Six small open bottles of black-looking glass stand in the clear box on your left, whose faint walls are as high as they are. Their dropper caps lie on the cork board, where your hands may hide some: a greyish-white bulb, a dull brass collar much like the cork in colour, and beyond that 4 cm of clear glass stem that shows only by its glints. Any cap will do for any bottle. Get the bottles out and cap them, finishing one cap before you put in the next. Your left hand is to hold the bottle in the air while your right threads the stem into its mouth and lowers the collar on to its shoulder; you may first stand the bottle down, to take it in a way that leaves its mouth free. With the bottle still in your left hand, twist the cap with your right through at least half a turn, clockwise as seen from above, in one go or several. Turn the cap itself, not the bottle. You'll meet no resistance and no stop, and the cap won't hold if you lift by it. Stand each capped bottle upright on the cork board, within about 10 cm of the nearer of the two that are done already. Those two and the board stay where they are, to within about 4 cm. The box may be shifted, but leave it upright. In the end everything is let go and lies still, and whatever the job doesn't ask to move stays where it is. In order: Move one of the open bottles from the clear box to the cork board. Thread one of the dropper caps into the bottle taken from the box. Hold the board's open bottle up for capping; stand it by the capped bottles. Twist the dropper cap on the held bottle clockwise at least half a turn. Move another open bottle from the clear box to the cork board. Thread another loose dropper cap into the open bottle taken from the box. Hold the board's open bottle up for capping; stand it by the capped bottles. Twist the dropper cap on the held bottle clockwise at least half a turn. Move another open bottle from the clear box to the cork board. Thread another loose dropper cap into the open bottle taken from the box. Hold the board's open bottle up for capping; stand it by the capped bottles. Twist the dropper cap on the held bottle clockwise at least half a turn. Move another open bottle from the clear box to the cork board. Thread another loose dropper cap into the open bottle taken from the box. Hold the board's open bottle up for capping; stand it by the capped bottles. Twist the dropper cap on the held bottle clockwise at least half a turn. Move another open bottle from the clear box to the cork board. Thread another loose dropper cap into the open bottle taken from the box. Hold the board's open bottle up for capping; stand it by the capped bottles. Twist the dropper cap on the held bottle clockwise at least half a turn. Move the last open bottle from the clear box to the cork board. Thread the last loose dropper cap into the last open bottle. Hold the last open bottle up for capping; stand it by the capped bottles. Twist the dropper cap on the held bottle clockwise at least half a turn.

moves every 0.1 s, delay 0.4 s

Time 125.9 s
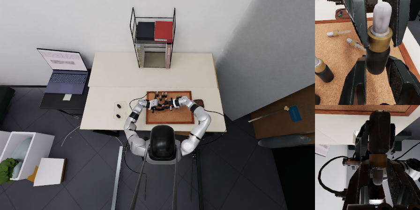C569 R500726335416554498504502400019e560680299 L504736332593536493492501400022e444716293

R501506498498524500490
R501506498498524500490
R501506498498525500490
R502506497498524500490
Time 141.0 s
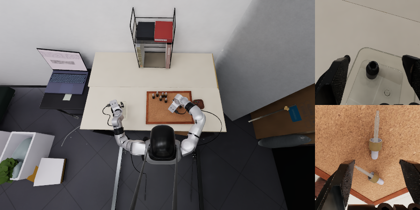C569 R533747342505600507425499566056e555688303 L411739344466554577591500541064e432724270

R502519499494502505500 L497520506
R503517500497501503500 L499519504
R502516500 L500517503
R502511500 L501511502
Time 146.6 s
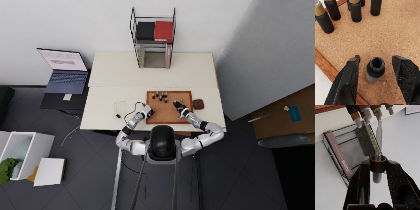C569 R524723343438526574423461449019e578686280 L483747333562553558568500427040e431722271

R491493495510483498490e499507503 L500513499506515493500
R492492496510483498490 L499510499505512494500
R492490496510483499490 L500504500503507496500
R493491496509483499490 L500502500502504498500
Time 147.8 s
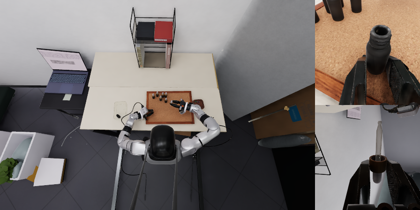C569 R515714339405512528471485406019e574689287 L483756333583537541544500410022e434725271

R496490498506484501490 L518467500500515499490
R496490499506485501490 L522468498499519499490
R492491499505488502490 L527474497498521499490
R490493499504492502490 L526481497498519499490
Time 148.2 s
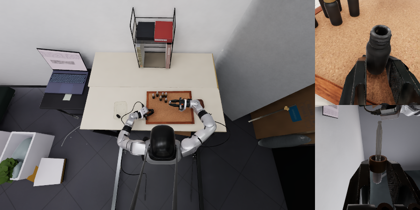C569 R512712337401510506493492401019e570691292 L484752333584538538540501409022e433723273

R491494499502495501490 L519490497497513499490
R490496499 L515494499498510500490
R489498499 L515495500499509500490
R488499498 L514495501499508501490
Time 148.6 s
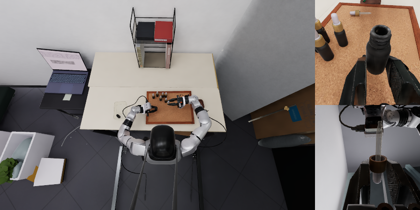C569 R509710335401510488512498401019e565693297 L492741333591537518518503402022e435719282

R489500497 L511496501500507501490
R491500498 L509497501500505501490
R493500498 L506498501500504500490
R493499498 L506497501500504500490
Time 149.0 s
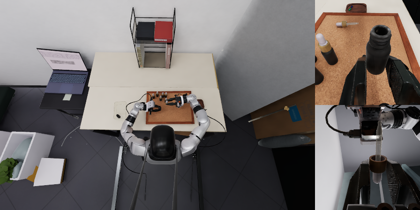C569 R506709335401509486514499401019e563693298 L499738332593536504504501400022e439718288

R493499498 L507496501500504500490
R492499498 L508495501500504500490
R493500498 L507496501500504500490
R495500499 L504497502
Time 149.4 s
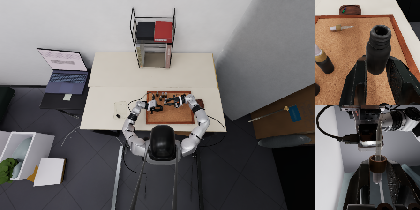C569 R503709335402509485515499401019e562693299 L502737332593536497497500400022e442717291

R497499499 L501498502
R498499499 L500498502
L501497501
L501497502
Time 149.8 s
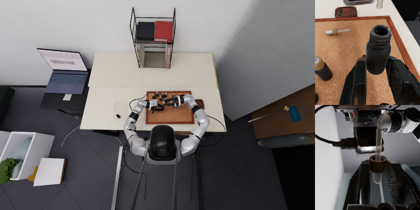C569 R501709335402509485515499401019e562692299 L504736332593537493492500400022e444716293

L501497501
L501498501
hold
hold
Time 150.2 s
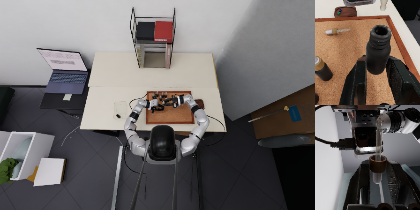C569 R500709335402509485515499401019e562692299 L504736332593537492492500400022e444716293

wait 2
R500501500501499500490
R500502500
R499505500502500499490
R500508502502501498490
R500508501
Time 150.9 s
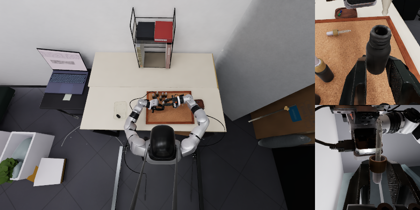C569 R500709334402509485515499401019e561692299 L504736332593537492492500400022e445716294

R501509501
R502510501
R501510501500500498490
R501510501
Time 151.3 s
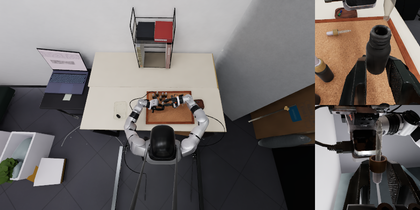C569 R499710334402510484517502401019e561693300 L504736332593537492492500400022e445716294

R502511501
R502510501
R502510501
R502510501
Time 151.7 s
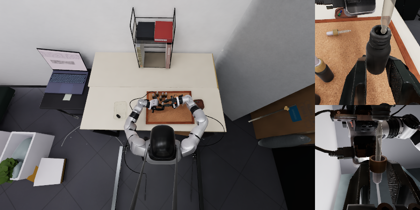C569 R499712334402511484517502401019e560694300 L504736332593537492492500400022e445716294

R502510501
R501510500
R502511500
R502511500
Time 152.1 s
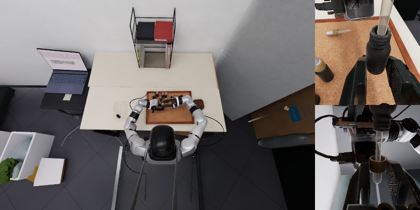C569 R499715334402512484517502401019e559696300 L504736332593537492492500400022e445716294

R502511501
R501511501
R501510501
R501510501
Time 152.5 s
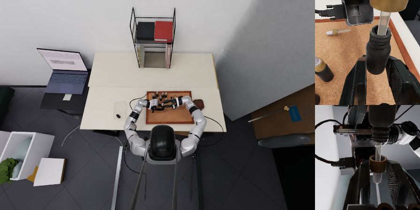C569 R499717334402512484517502401019e559698300 L504736332593537492492500400022e445716294

R501510500
R501510500
R501510500
R501511500
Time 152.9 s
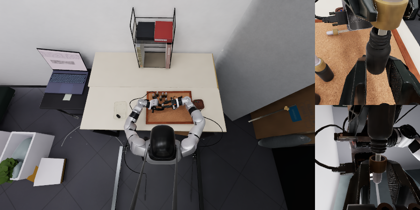C569 R499720334402512483517502401019e558700300 L504736332593537492492500400022e445716294

R501510500
R501509500
R501508500
R501507500
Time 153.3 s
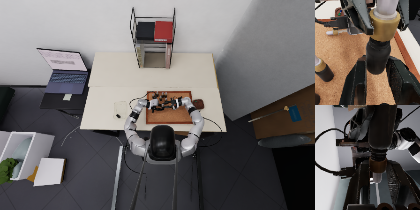C569 R500722335402512484517502401019e557701300 L504736332593537492492500400022e445716294

R501505501
R501504501
R501504500
R500503500
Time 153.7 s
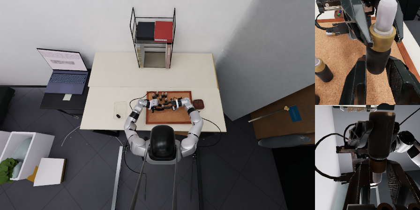C569 R500725334402512483517503402019e556703300 L504736332593537492491500400022e445716294

R500503500
R501504500
R501503500
R500503499
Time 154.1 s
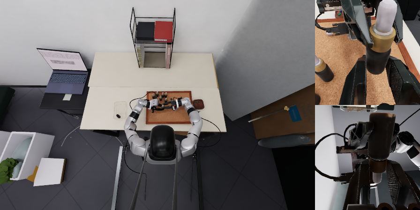C569 R500725334402512483517503402019e555704301 L504736332593537492492500400022e445716294

R500503499
R500503499
R501502500
hold
hold
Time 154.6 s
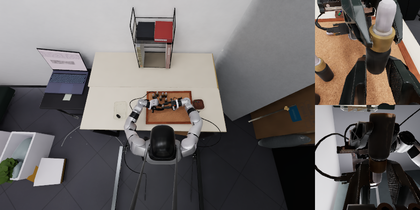C569 R500725335402512484517503401019e555704301 L504736332593537493492500400022e445716294

R500501500499503500490
R501501500499506500490
R500502499500513500490
R500501500501517500490
R499501499501521500490
R499502499501522500490
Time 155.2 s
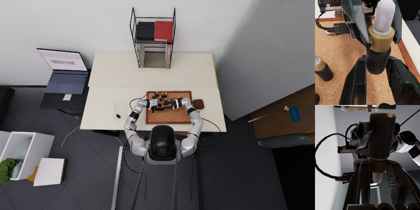C569 R500725335402511486514502401019e556703300 L504736332593537492492500400022e445716294

R499502499501523500490
R500502500500523500490
R500502500500523500490
R500502500500523500490
